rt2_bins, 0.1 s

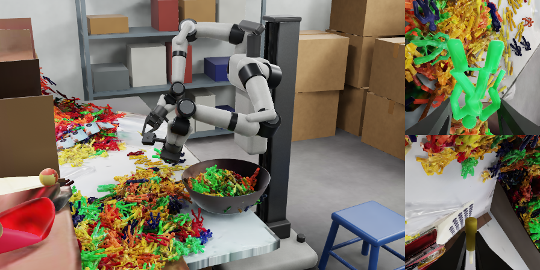R 447 -62 191, 71 31 -64, 9 86 51, 8. L 423 212 194, -2 -71 -71, -45 -63 64, 41. Camera 853 1689 836, -33 -88 -34, -93 36 0

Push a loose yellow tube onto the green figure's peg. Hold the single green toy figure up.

0 130 129 131 128 125 131 250 127 106 124 122 128 130 155
